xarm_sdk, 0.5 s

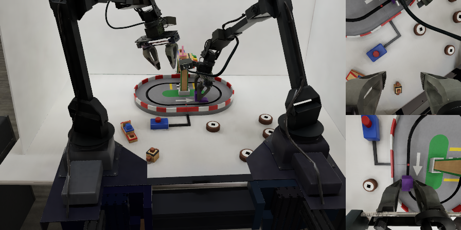R 408 -66 71, -2 24 -97, 100 2 -2, 28. L 271 74 260, -9 -29 -95, -54 -79 29, 55. Camera -723 124 713, 84 -6 -55, -7 -100 0
right.set_servo_cartesian([408.2, -66.4, 71.0, -179.0, -14.1, 90.7])
right.set_gripper_position(347)
left.set_servo_cartesian([271.1, 73.9, 259.7, 163.0, -4.7, -33.1])
left.set_gripper_position(690)

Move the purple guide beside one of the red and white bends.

right.set_servo_cartesian([410.5, -60.7, 74.6, -179.8, -14.8, 91.0])
right.set_gripper_position(0)
left.set_servo_cartesian([270.9, 74.0, 259.6, 163.0, -4.7, -33.1])
left.set_gripper_position(693)
